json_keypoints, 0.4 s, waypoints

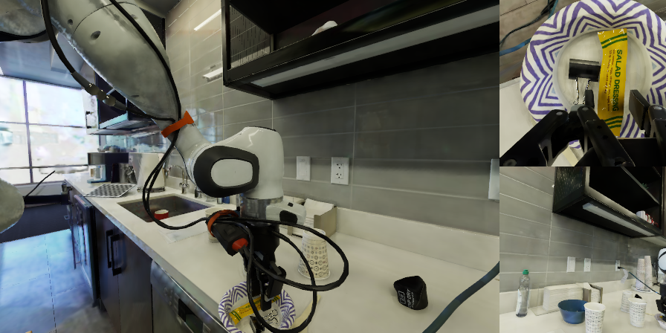R 424 -207 41, 0 0 -100, 35 94 -1, 35. Camera 118 -462 346, 73 68 -8, 68 -73 0
{"arm": {"points": [424.5, -206.9, 160.8, 414.4, -233.4, 40.9, 433.6, -181.5, 40.6]}}

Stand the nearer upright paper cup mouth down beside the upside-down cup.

{"arm": {"points": [422.5, -191.0, 214.2, 415.9, -244.9, 97.1, 437.0, -152.1, 91.9]}}
